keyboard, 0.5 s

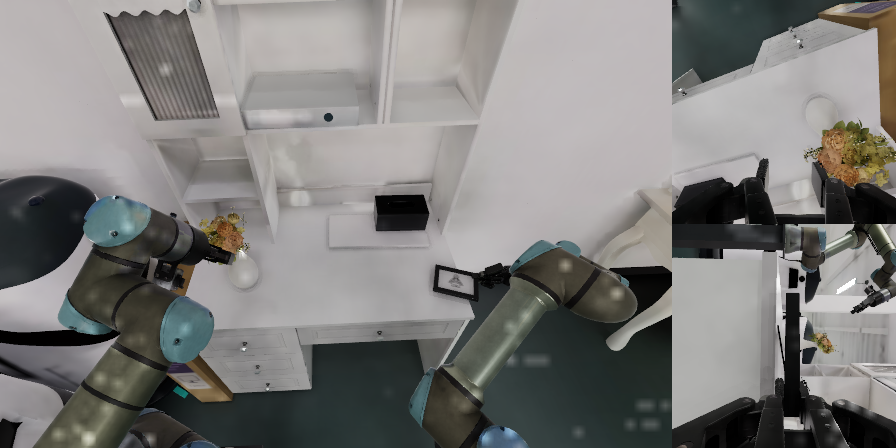R 483 971 649, -100 0 -4, 0 -100 0, 15. L -287 581 456, 13 87 47, -95 -3 32, 43. Camera 988, -2 72 69, 100 2 0

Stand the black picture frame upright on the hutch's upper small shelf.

R> a36 r76 s16 i17 q3 l8 x15 L> d117 f1 w35 i3 e29 j1
